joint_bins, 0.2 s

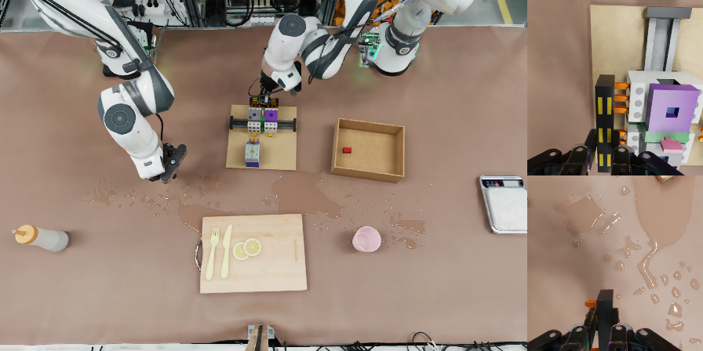R joints 25 17 -1 -128 1 146 -40, 492 -302 87, -2 0 -100, 90 -43 -1, 16. L joints -45 18 -20 -137 -2 167 -149, 221 10 84, -1 -25 -97, 100 -4 0, 17. Camera 860 27 1056, -34 -1 -94, 0 100 -1

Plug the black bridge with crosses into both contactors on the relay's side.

128 128 128 128 128 128 128 0 127 129 129 129 129 128 127 0
